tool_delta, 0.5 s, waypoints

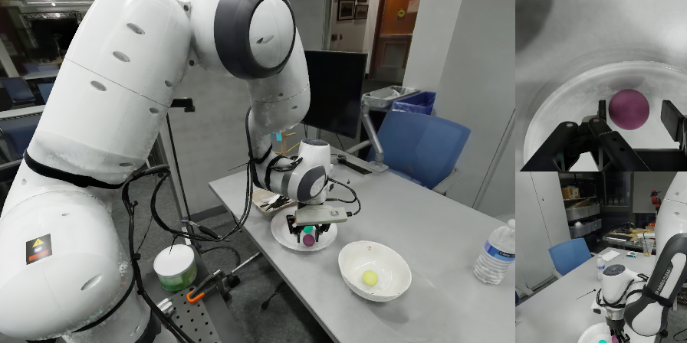R 128 610 609, -2 100 0, -100 -2 -5, 56. Camera 641, -3 50 87, 100 6 0

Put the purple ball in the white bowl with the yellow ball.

R498495505502501499499
